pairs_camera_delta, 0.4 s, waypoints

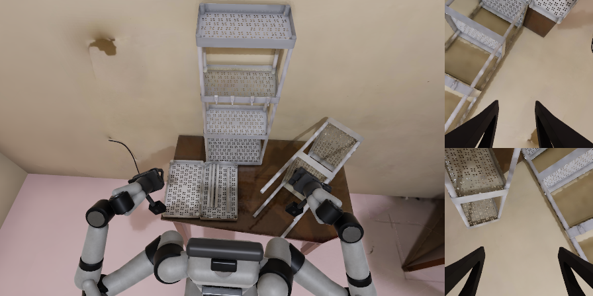R 284 99 916, 7 -33 94, -83 -55 -13, 80. L -231 90 940, 17 -30 94, -90 35 28, 39. Camera 1373, 1 -53 -85

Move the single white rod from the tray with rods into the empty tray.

R: position x=+66 y=-36 z=+45 rotation rx=-1.4 ry=-0.7 rz=+16.7 grip=+1 | L: position x=-16 y=+42 z=+107 rotation rx=-6.8 ry=+16.0 rz=+6.6 grip=-3
